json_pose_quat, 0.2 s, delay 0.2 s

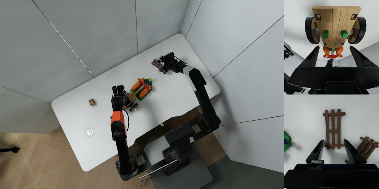R 534 -248 15, 45 20 -87, 41 -91 0, 59. L 411 109 103, 10 -33 -94, 95 30 0, 90. Camera 119 148 1462, 20 -10 -98, -46 -89 0
{"right": {"position": [0.534, -0.248, 0.015], "rotation": [0.054, -0.945, -0.203, -0.249], "gripper": 0.059}, "left": {"position": [0.411, 0.109, 0.103], "rotation": [0.143, 0.582, 0.793, -0.106], "gripper": 0.090}}

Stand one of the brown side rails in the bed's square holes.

{"right": {"position": [0.537, -0.245, 0.012], "rotation": [0.055, -0.943, -0.206, -0.254], "gripper": 0.000}, "left": {"rotation": [0.143, 0.582, 0.794, -0.105]}}
